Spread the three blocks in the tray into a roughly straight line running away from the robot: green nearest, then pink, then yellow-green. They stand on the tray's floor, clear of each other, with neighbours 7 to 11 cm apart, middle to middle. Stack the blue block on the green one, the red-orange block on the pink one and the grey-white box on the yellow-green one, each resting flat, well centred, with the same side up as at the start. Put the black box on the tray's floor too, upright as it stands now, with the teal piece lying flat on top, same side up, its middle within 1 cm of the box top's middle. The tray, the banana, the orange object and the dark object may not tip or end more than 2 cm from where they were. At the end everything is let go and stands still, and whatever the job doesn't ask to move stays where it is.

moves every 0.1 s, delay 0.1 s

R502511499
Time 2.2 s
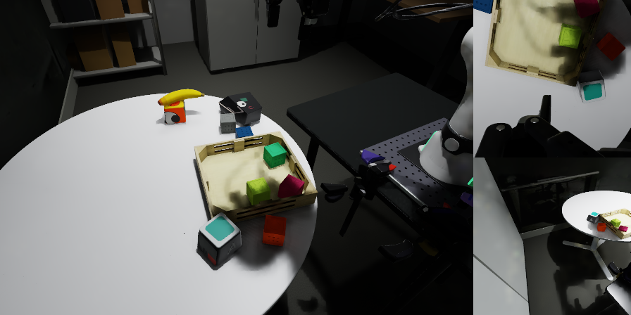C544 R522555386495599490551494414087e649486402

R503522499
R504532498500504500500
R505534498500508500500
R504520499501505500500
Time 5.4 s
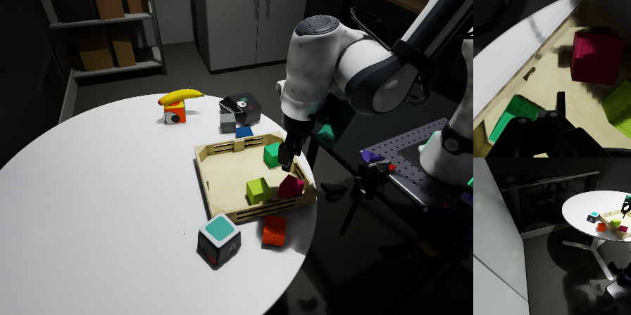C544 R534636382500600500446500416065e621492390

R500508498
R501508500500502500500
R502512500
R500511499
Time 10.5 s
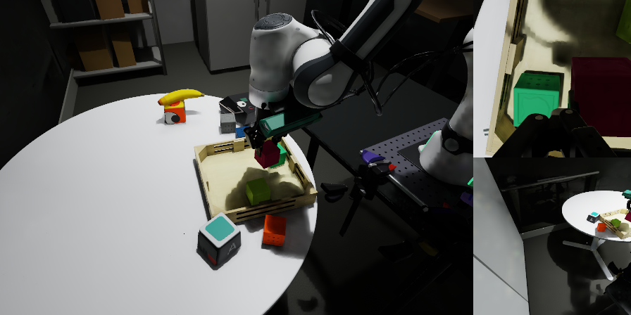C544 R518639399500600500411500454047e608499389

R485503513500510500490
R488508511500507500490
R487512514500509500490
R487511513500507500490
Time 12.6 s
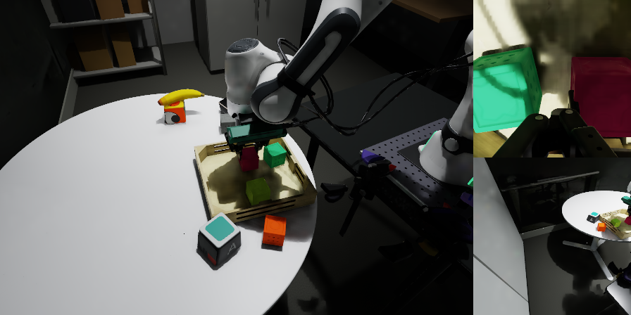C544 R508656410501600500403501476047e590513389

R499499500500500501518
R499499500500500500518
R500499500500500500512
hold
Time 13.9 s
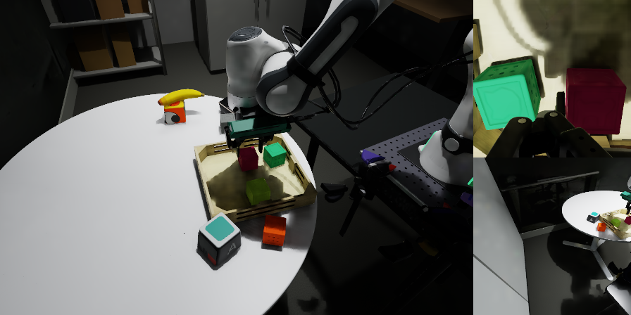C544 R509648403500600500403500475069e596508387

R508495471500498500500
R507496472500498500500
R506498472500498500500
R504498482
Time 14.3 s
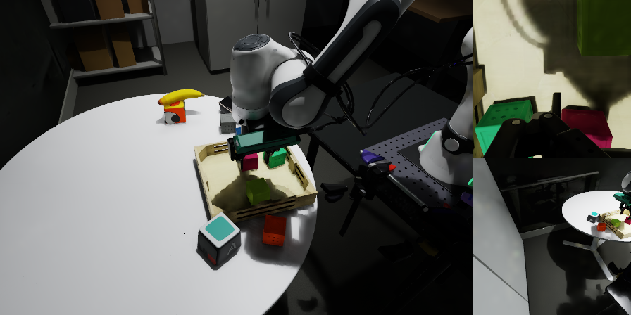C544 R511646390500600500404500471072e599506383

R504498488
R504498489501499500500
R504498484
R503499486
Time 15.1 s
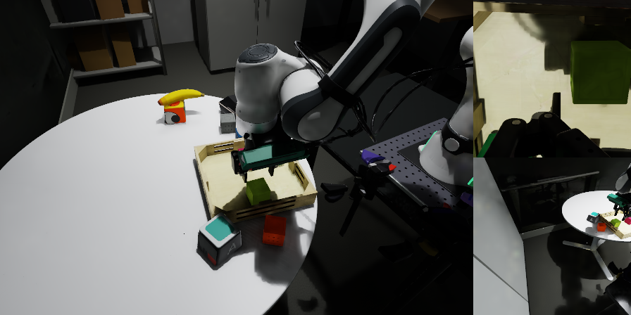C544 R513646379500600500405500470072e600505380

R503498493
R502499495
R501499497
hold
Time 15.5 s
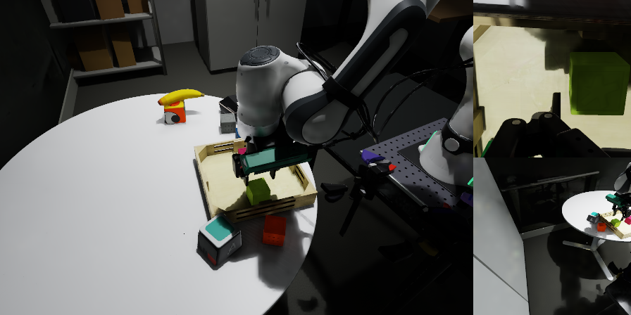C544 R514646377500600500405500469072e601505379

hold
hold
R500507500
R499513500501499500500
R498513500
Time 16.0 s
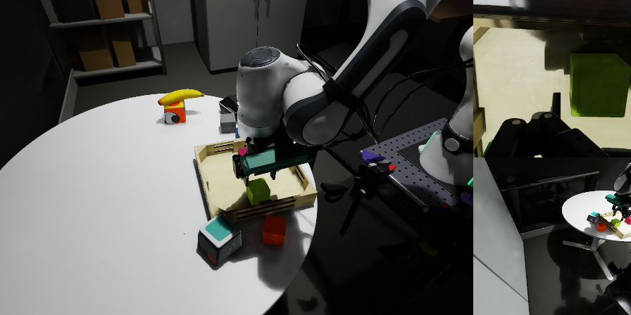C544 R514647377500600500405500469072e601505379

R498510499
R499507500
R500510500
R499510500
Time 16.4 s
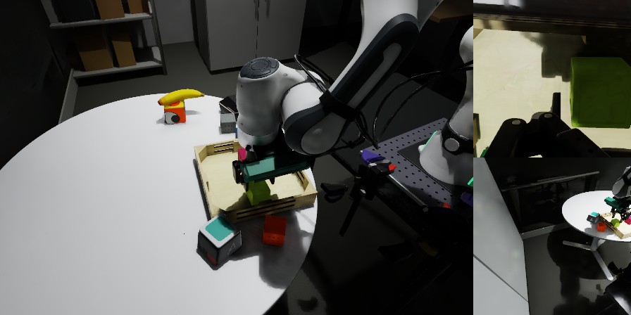C544 R514651377500600501405500468072e598508377

R498507499
R499505498
R499507499
R499507500
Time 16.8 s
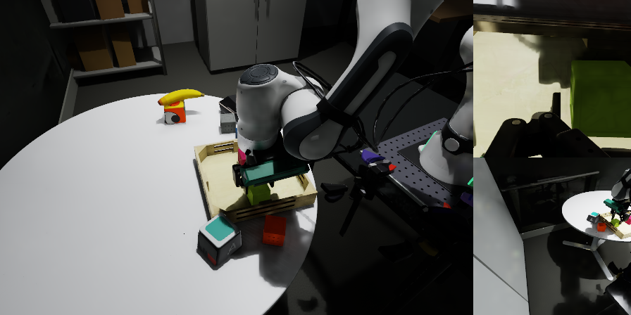C544 R514654377500600501405500468072e597509377

R499504500499499500460
R499502499499499500460
R499501499499500500460
R500500499500500500460
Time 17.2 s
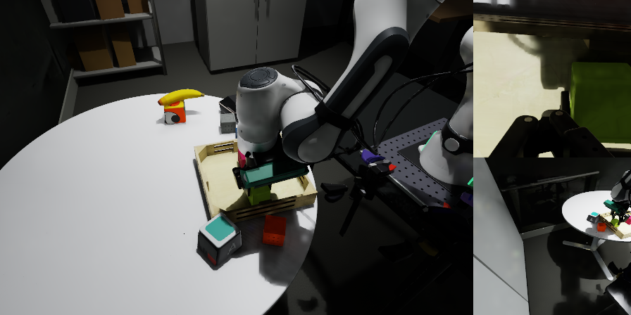C544 R514656377500600501405500468054e596510377

R500500499500500500460
R500501500500500500460
R500501500500500500460
R500493500500500500460
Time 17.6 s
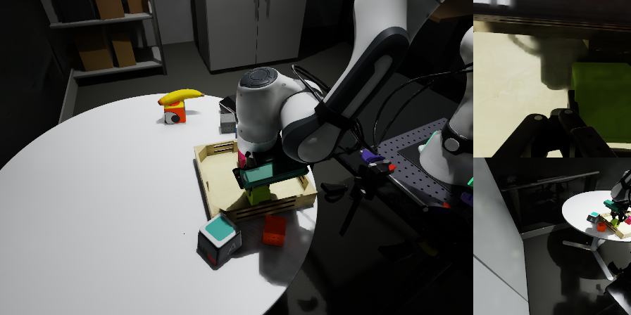C544 R514656377500600500405500468047e596510377

R500485500
R498474503
R496469506
R488471514500501499490
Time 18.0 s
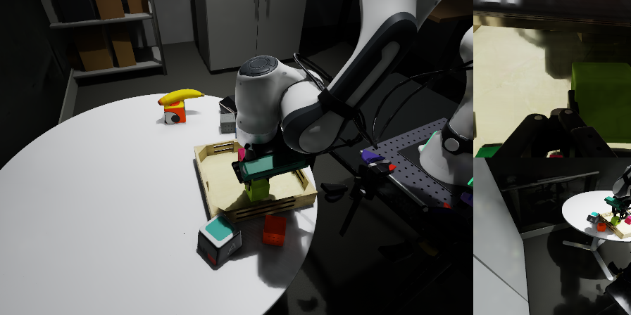C544 R513649377499600500405499468047e598507378

R482475520500502499490
R477484525500502499490
R476490525500502499490
R477494522
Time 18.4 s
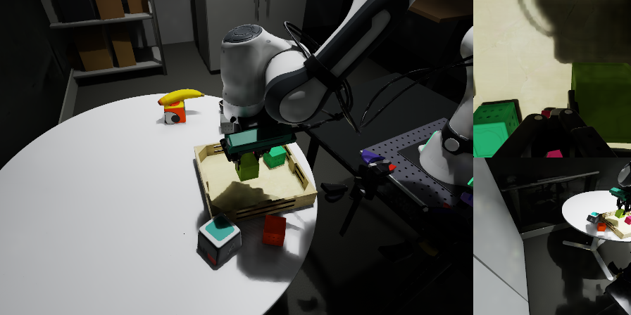C544 R505639386500600500404500471047e599506382

R476497521500502499490
R476499523
R478502521500502500490
R480509518
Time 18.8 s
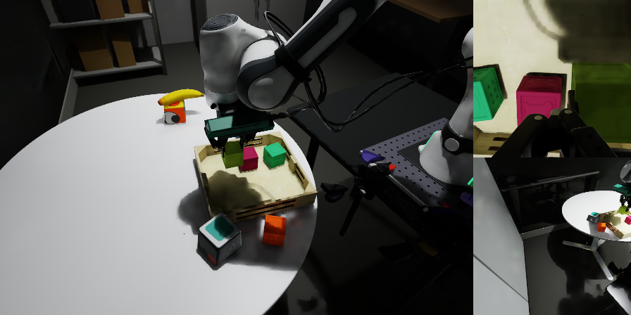C544 R495638396500600501404500474047e593511384

R481514516499501500490
R485522513
R490523508
R495519502500501500490
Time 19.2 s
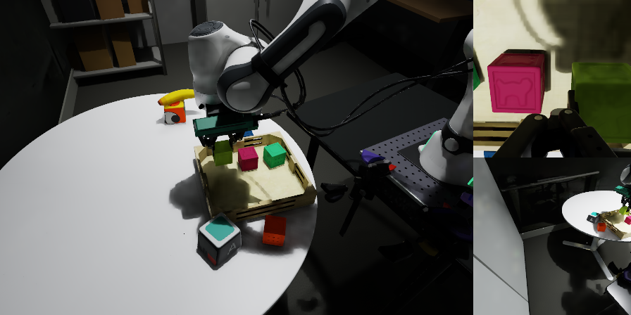C544 R489645403500600500403500475047e586518386

R495511500
R497509501
R498509500
R499510500
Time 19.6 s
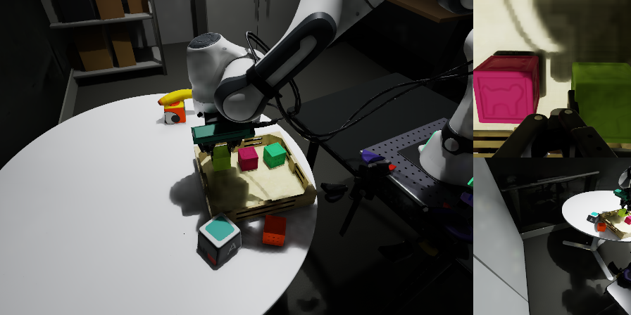C544 R488650404500600501403500476047e584522385

R498509500
R498506500
R499506499
R499507499
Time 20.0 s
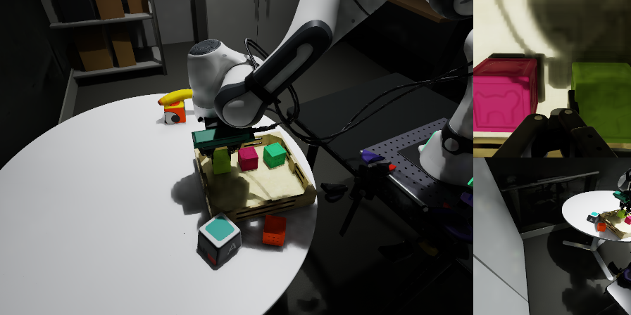C544 R488654404500600501403500476047e582524385

R499507499
R499503499
R499500499
hold
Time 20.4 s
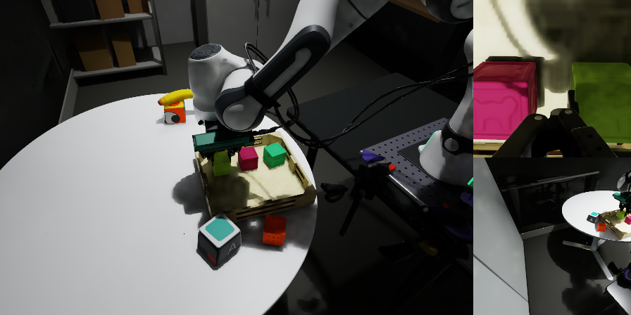C544 R488656404500600501403500476047e582525385

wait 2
R499500500499499500517
R499499500499500499517
R500499500499500499517
R500500500500500500512
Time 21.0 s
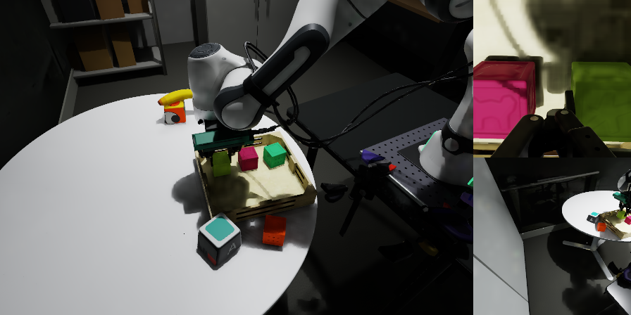C544 R487656404500600500403500476057e582525386

hold
hold
hold
hold
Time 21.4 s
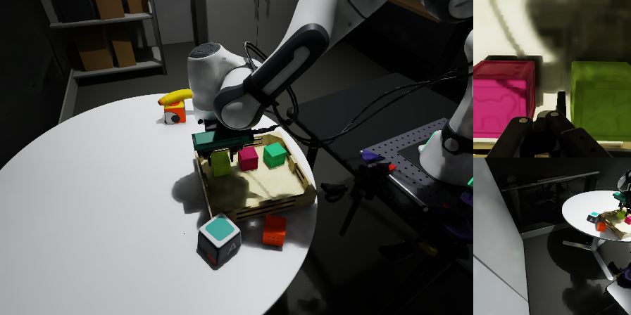C544 R487656404500600500403500476064e582524386

R500489499
R500479500
R502475507500498499500
R504480516500495499500
R503491525501489499500
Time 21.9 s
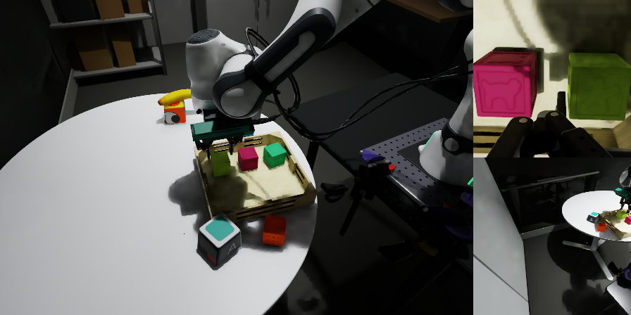C544 R487648405500600499404500474064e584521387

R503495528501484500500
R503498525500482500507
R502498522499482500507
R502499520500483500506
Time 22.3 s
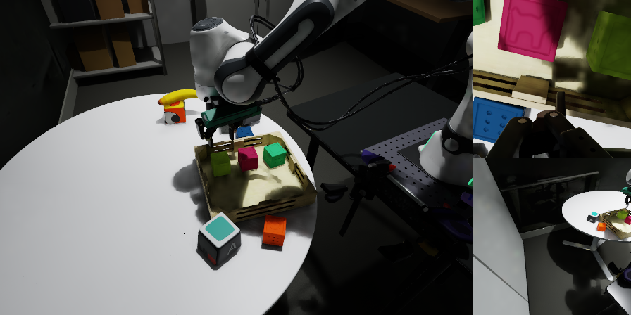C544 R488646416500600500413500452068e585519391

R501500519500483500500
R502500518500482500500
R502500519500482500500
R502500519500482500500
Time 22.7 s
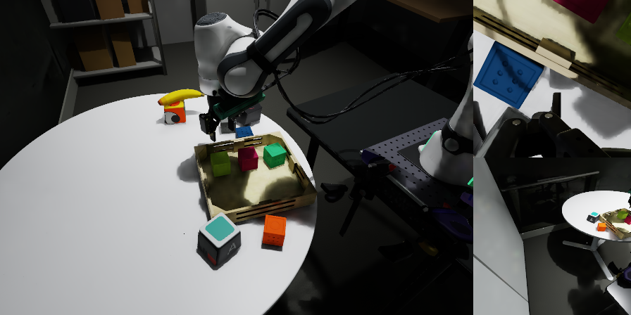C544 R488646424500600500429501430071e585518396

R502501517500483500500
R501501517500483500500
R501501518500482500500
R502500518500482500500
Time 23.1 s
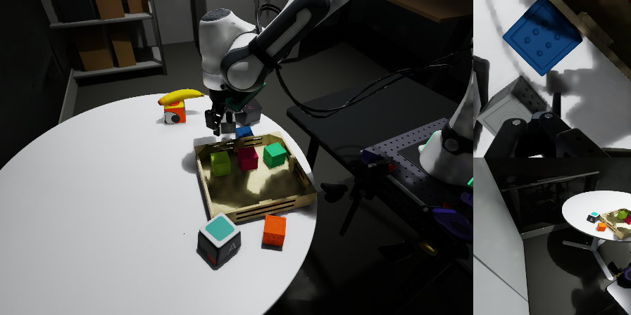C544 R489646432501600501450501413071e586518400

R502501519500483500500
R502501519500483500500
R502501520499482500500
R502501521499483500500
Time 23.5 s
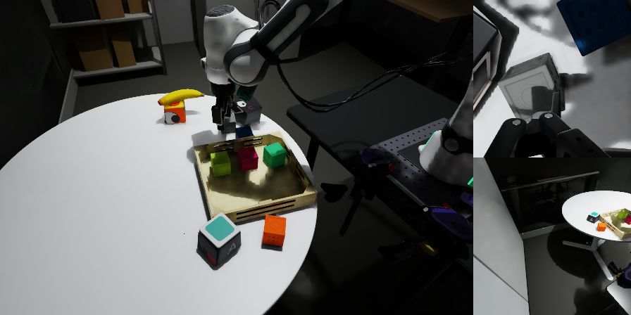C544 R489646440500600501475501403071e587518405

R501501520500485500500
R500500513500490500500
R500501509500493500500
R500501510500493500500
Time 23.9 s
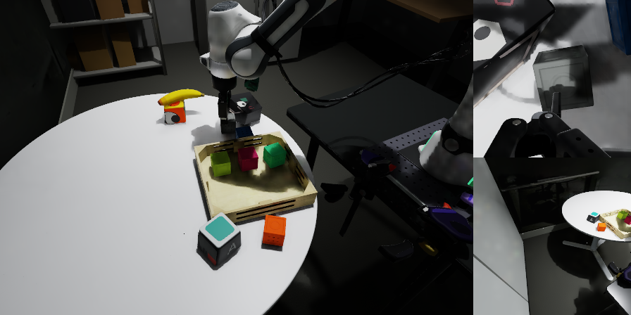C544 R490646447500600500494500400071e587518409

R500501512500494500500
R500501509500496500500
R500502507500496500500
R500502506500496500500
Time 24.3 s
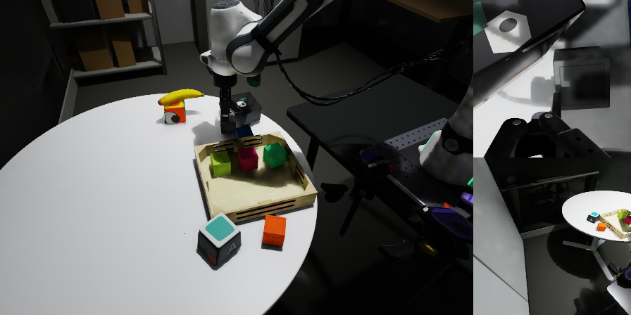C544 R490646451500600500501500400071e587518412

R499501508500496500500
R499501508500496500500
R499501504
hold
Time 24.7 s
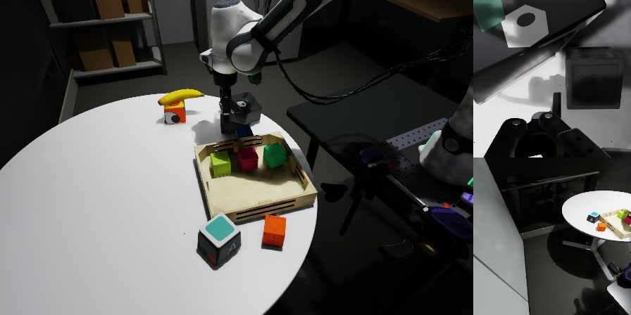C544 R490647454500600500507500400071e587519413

hold
hold
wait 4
R503507501500499500500
R506513502500498500500
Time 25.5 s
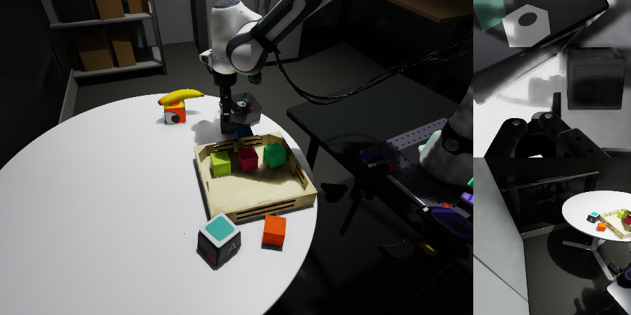C544 R490647454500600500507500400071e587519413

R505511502
R501509501501499500500
R499508500
R499511500500499500500
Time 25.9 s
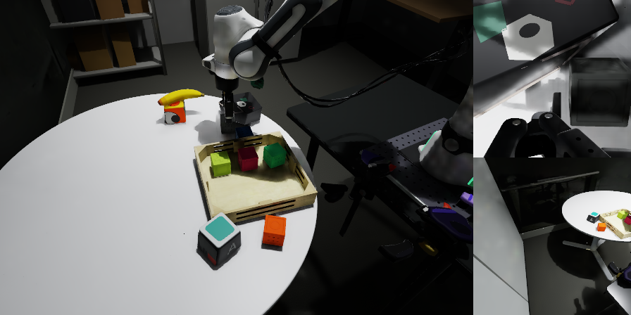C544 R492652454501600500509500400071e586520414

R499509501
R499505500
R500505499
R499507500
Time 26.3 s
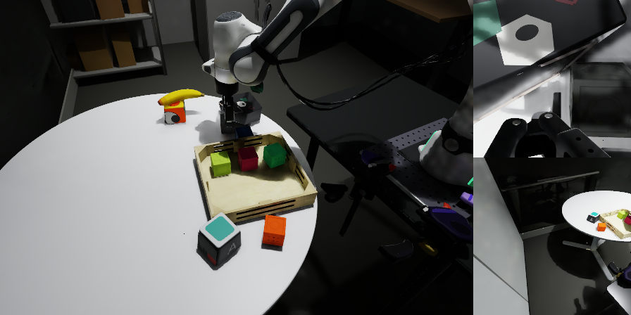C544 R492655455501600500510500400071e585522414

R499507500
R499504500500499501460
R499501500500499501460
R500500500500500500460
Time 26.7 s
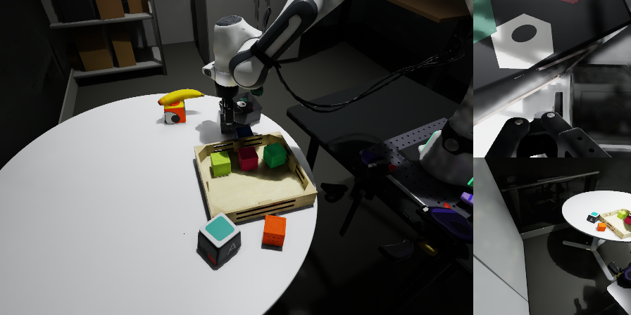C544 R491657455501600501511501401064e584524415

R500500500500500500460
R500500499500500500460
R500501500500500500460
R500501500500500500460
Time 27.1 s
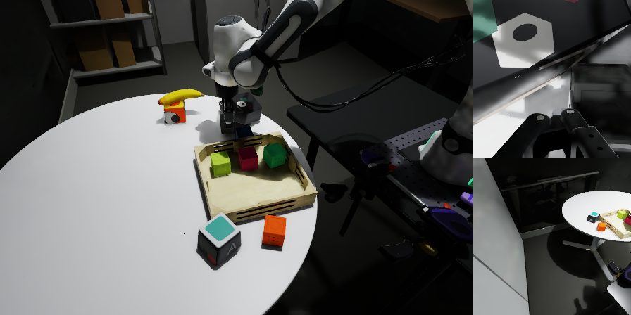C544 R491657455501600501511500401045e584524415

R500493500500500500460
R500486500
R501473498
R502466496
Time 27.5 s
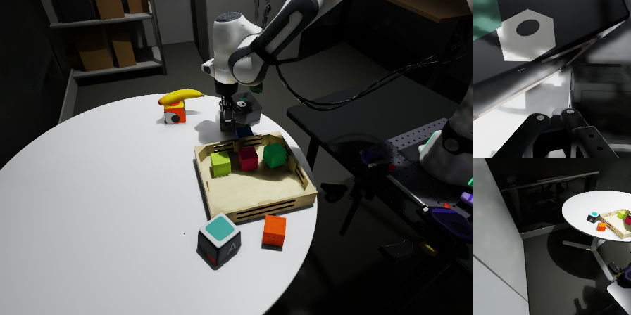C544 R491654455500600500510500401045e586522414

R502464490
R501466486500499500490
R500475479500498500490
R500482475
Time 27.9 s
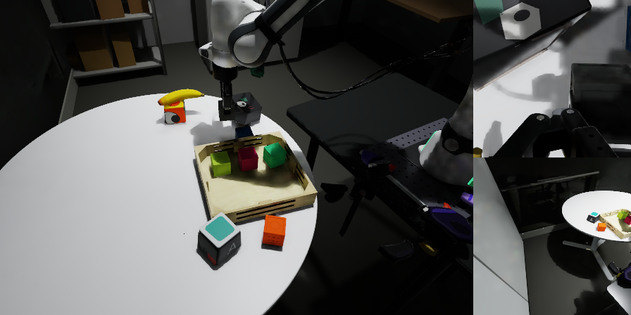C544 R490639450500600500512500401045e591514411

R499493469500498500490
R499498466501497500490
R499500472501498500490
R498500472500498501490
